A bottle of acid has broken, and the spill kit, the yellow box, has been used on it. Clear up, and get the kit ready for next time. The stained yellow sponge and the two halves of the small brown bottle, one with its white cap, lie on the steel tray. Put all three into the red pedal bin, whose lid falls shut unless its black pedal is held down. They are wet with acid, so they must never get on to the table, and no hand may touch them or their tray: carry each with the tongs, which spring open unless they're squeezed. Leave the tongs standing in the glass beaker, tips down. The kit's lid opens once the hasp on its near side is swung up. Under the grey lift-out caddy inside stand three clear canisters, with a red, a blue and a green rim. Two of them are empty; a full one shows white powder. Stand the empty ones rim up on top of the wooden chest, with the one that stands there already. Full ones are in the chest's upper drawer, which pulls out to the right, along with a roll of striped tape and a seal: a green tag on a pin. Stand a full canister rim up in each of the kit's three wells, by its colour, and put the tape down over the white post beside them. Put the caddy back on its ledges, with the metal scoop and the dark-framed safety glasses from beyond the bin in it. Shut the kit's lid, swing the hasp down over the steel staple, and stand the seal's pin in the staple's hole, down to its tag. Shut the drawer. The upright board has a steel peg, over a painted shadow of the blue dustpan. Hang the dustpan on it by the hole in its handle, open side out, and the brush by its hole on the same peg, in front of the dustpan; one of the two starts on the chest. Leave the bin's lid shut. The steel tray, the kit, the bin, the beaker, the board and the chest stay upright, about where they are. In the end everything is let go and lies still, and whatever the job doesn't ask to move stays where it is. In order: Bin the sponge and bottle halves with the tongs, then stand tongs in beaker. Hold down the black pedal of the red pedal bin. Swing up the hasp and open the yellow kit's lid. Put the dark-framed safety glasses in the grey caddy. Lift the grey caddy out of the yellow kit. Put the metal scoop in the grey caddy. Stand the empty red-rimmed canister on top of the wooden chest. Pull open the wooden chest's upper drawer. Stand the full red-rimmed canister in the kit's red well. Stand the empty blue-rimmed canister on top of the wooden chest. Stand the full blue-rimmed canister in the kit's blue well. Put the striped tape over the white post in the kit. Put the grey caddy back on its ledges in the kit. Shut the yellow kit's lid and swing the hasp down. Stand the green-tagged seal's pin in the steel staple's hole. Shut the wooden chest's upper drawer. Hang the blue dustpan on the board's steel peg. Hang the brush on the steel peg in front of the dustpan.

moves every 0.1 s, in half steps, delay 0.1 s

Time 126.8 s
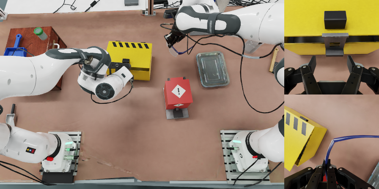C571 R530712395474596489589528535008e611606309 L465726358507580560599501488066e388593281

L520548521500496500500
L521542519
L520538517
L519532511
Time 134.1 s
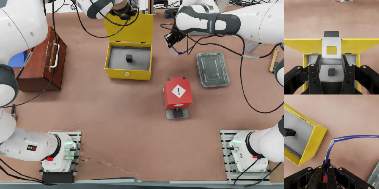C571 R530712395474596489589528535008e611606309 L473674414503592539600501491045e389602301

L501500515
L500500509
L499500507
L500500504500502500536
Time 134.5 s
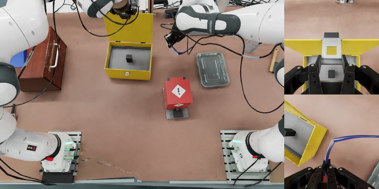C571 R530712395474596489589528535008e611606309 L473674416503592539600501491045e390602302

L500500504500502500536
L500500504500502500536
L500498504500502500527
L500488504502502499513
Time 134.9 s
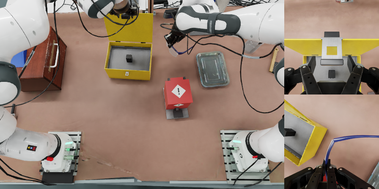C571 R530712395474596489589528535008e611606309 L473676416503592538600501491080e390603303

L502480504
L501480502
L499486498
L498492496
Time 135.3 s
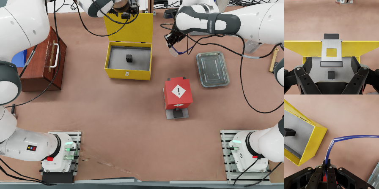C571 R530712395474596489589528535008e611606309 L473674417504592539600500491080e390603303

L497496495
L496498493
L496498493
L496498493
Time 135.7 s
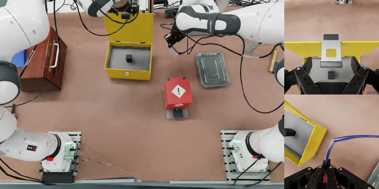C571 R530712395474596489589528535008e611606309 L473674417504592539599500490080e390603303

L496498493
L495500494
L495502494
L495504494
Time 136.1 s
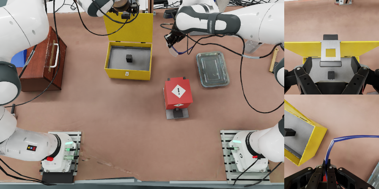C571 R530712395474596489589528535008e611606309 L474673417504592540599500490080e390603303

L496504496
L496504497
L497502499
hold
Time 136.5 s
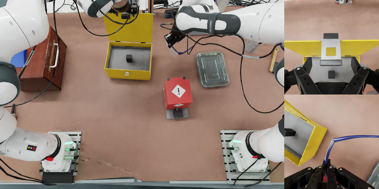C571 R530712395474596489589528535008e611606309 L473674416503592539599501490080e390603302

hold
hold
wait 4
L498500474
L496500448
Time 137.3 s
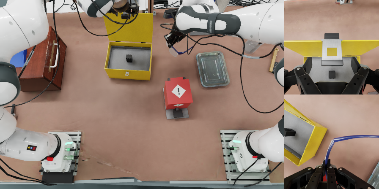C571 R530712395474596489589528535008e611606309 L473674416503592539599501490080e389602301

L494504422
L492504405
L488506401
L483518401499496498486
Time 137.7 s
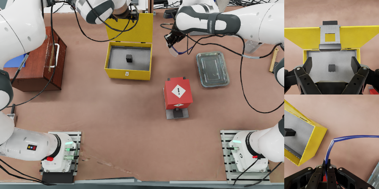C571 R530712395474596489589528535008e611606309 L473675406503592538599502488080e388599295

L483530405498496496486
L485540409498496496487
L491530437
L493534441
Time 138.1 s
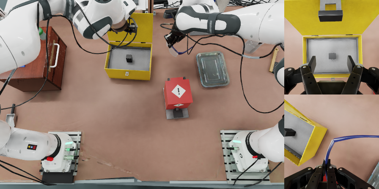C571 R530712395474596489589528535008e611606309 L471679392502593537599502489066e386594285

L496538439498496496500
L499546431497496495500
L501532448497498495500
L502538450499498494500
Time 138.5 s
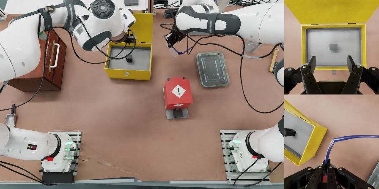C571 R530712395474596489589528535008e611606309 L469688382501594535599503489066e386592279

L502544452500498496500
L506544454500496496500
L508550458500498496500
L511548465502498495500
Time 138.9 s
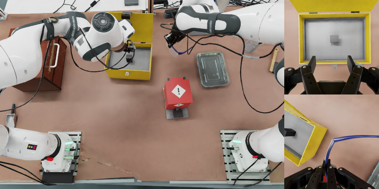C571 R530712395474596489589528535008e611606309 L467695376501594533599503490066e385591277

L512532476504498494500
L512528483504498496500
L515524490505500497500
L515518495505500497500
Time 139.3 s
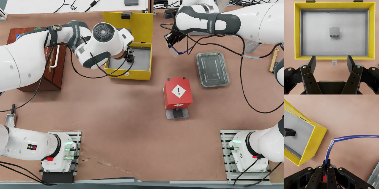C571 R530712395474596489589528535008e611606309 L466702371502595532600501491066e386591277

L519516497
L521516498
L522516500
L525516501
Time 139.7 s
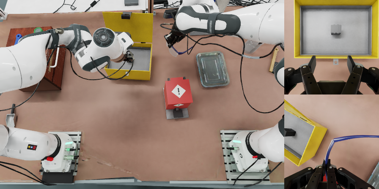C571 R530712395474596489589528535008e611606309 L465706370501594533600502491066e386591276

L525516501
L528514502
L529516503
L530516505
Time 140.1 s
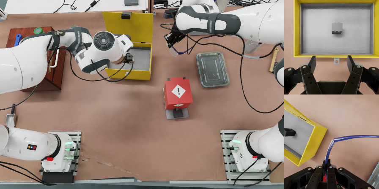C571 R530712395474596489589528535008e611606309 L465708369501594534600502491066e386591277

L530514505
L530510507
L530508507
L531506509
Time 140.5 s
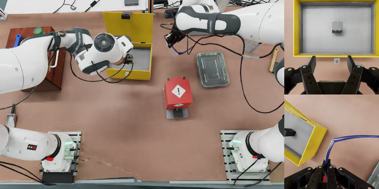C571 R530712395474596489589528535008e611606309 L464709368501594534600502491066e386591277

L531506509
L531506509
L527506509
L521502510
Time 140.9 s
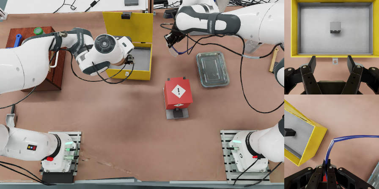C571 R530712395474596489589528535008e611606309 L466709368502594535600501491066e386592278

L514498511
L507496510
L503496505
hold
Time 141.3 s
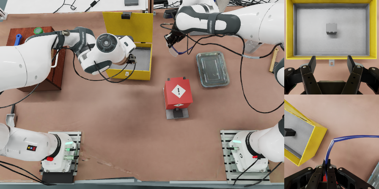C571 R530712395474596489589528535008e611606309 L469710370504594534600500491066e387592280

L496498497
L496498497
L496498497
L496498497
L496498497
L496498497
L496498497
L495498498
L496498497
L496496497
L497496499
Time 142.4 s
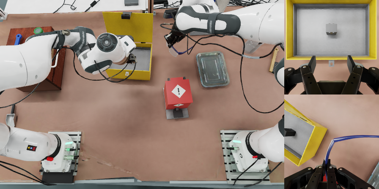C571 R530712395474596489589528535008e611606309 L469710370503594534600500491066e387593281

L497496499
L497496499
L501506524
L504516547
L508528574
L516544590
L521552586
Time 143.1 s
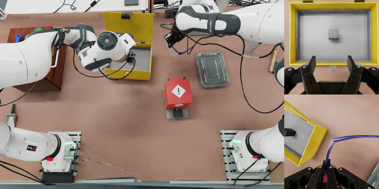C571 R530712395474596489589528535008e611606309 L467709377502593537600502491066e387594285

L525558584494500496500
L527560580494500496500
L525562568
L523564555
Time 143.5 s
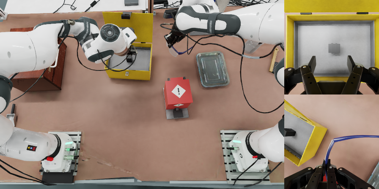C571 R530712395474596489589528535008e611606309 L469716388502593536600501491066e389599295

L521568537
L518572522
L518572513
L519566511
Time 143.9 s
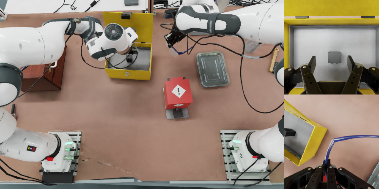C571 R530712395474596489589528535008e611606309 L469724391501594535600503491066e390603302

L518554509
L518548509
L516542510
L516540510
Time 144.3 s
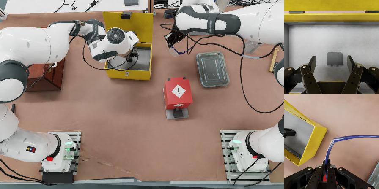C571 R530712395474596489589528535008e611606309 L469729391500594535600503491066e392605305

L517538507
L516538505
L516534505
L513534504
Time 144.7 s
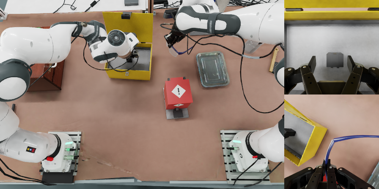C571 R530712395474596489589528535008e611606309 L469732391500594535600503491066e392606307

L513534503
L513530503
L513526503
L514522502
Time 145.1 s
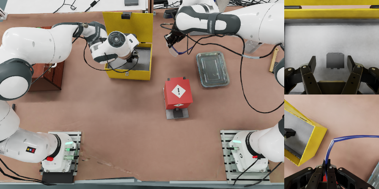C571 R530712395474596489589528535008e611606309 L469734391500594535600503491066e393607307

L513520503
L513518503
L513518503
L510518502
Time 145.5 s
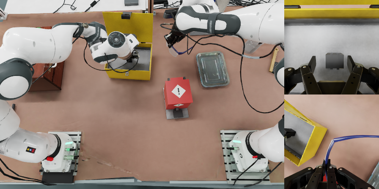C571 R530712395474596489589528535008e611606309 L469734391501594535600502491066e393607308

L507514501
L505508502500500500460
L504500503500500500460
L504496503500500500460
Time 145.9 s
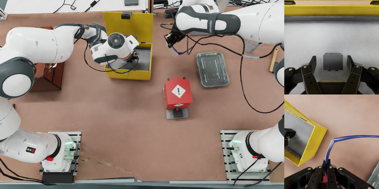C571 R530712395474596489589528535008e611606309 L470737391503594534600500491056e393608309

L501494502500498500460
L498496501501498502465
L498496501501500502465
L498496501501500502465
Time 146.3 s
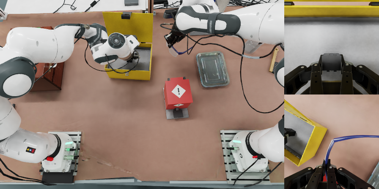C571 R530712395474596489589528535008e611606309 L471737391503594534600500491035e393609309

L498496501
L498496501
L498496501
L498496501
L498496501
L498496501
hold
